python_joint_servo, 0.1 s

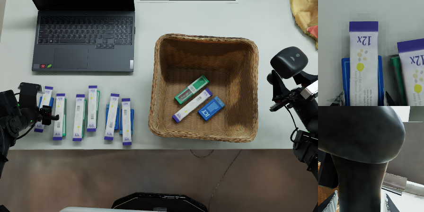R joints -16 111 54 75 -48 13, 496 -295 224, 81 57 17, 58 -82 0, 46. L joints 20 102 63 -25 11 24, 386 422 26, 44 -4 -90, -8 -100 0, 41. Camera 214 24 914, 23 1 -97, 6 -100 0
right.servo_j([-0.276, 1.937, 0.946, 1.306, -0.844, 0.221])
right.gripper.move(0.046)
left.servo_j([0.346, 1.787, 1.101, -0.444, 0.186, 0.421])
left.gripper.move(0.041)

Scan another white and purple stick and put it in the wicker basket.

right.gripper.move(0.001)
left.servo_j([0.344, 1.792, 1.107, -0.451, 0.184, 0.421])
left.gripper.move(0.020)
